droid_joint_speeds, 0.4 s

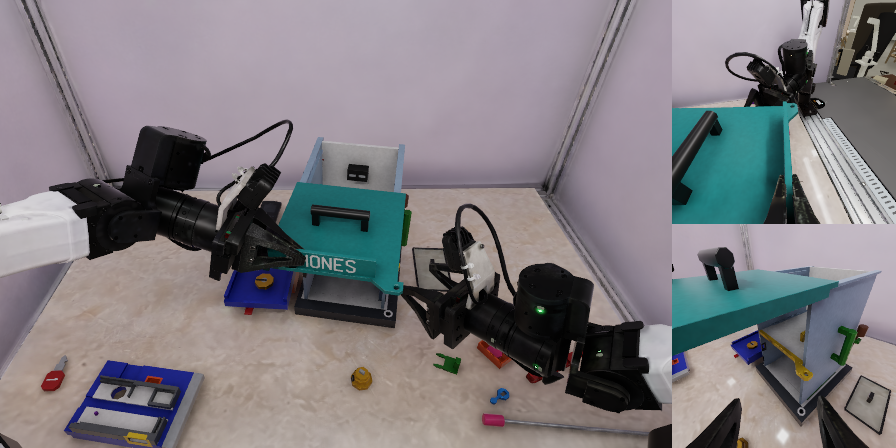R joints 58 66 24 32 18 4, 238 -115 204, 75 64 -18, 64 -77 -2, 59. L joints -37 82 65 -14 61 27, 206 58 293, -20 -95 -25, -98 21 2, 5. Camera -174 19 664, 76 -2 -65, -2 -100 0

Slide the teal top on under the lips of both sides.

[0.00, 0.00, 0.00, 0.00, 0.00, 0.00, 0.36, -0.03, -0.03, -0.02, -0.01, -0.01, -0.01, 0.96]
